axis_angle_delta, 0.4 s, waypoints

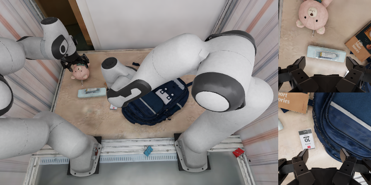R 252 92 134, 0 -2 -100, -33 -94 2, 68. L 423 338 218, 0 -2 -100, 23 -97 2, 85. Camera -163 -24 951, 48 1 -88, -3 -100 -2

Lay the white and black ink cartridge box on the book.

right position: -0.3 5.0 -3.5; rotation: 0.09 0.00 1.00 7.1; gripper: 6.8
left position: -1.3 5.5 1.0; rotation: 0.18 -0.01 -0.98 8.3; gripper: 8.5
